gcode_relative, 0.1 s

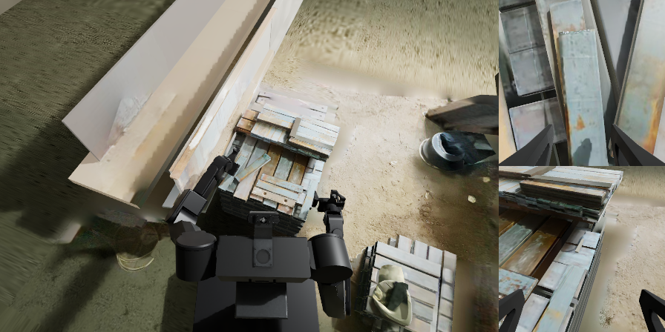R 378 -324 109, 94 -1 -35, -1 -100 -1, 99. L 542 138 54, 39 -25 -89, -55 -84 -1, 50. Camera -163 41 1288, 50 1 -86, 2 -100 1

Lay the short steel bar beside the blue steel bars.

T2 G91 G1 X-1.1 Y0.4 Z-3.0 A0.0 B0.3 C0.4 S50.1
